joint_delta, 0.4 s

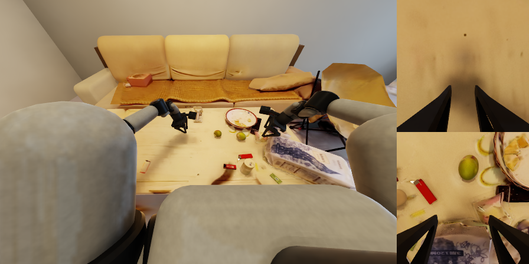R joints -27 81 -27 -120 27 42 -52, 480 -297 140, 18 32 -93, 87 -50 0, 74. L joints -36 42 -37 -96 -13 19 -79, 546 142 86, -4 -36 -93, -99 14 -1, 33. Torso joints 280. Base. Camera 63 61 565, 69 0 -72, 0 -100 -1

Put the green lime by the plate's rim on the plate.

R500500500500500500500502 L500500500500500500500501 B520500500
